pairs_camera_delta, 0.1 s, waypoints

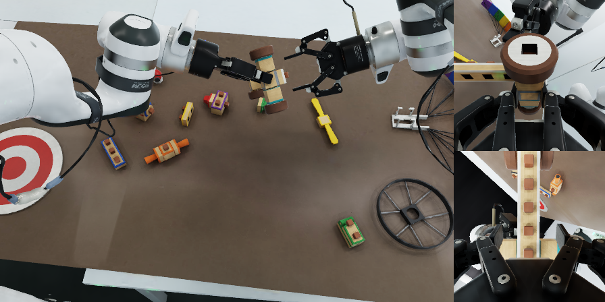R 146 -175 813, -92 23 31, 29 94 18, 69. L 82 -157 779, 95 27 15, 11 15 -98, 32. Camera 859, -1 -49 -87

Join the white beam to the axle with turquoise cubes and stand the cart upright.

R: position x=-28 y=+7 z=+12 rotation rx=-0.1 ry=+0.4 rz=-0.1 grip=+1 | L: position x=-1 y=+2 z=-1 rotation rx=-0.2 ry=-0.5 rz=+0.0 grip=-31
